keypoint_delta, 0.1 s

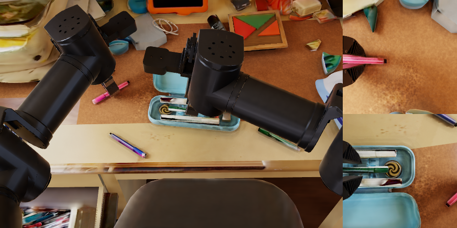R 5 823 552, -16 98 11, 15 -8 99, 20. L -198 844 627, 14 98 10, 59 0 -81, 10. Camera 860, -4 84 54, 100 5 0

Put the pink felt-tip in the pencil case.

R542486482491498502499497509 L500487501497500503503500495
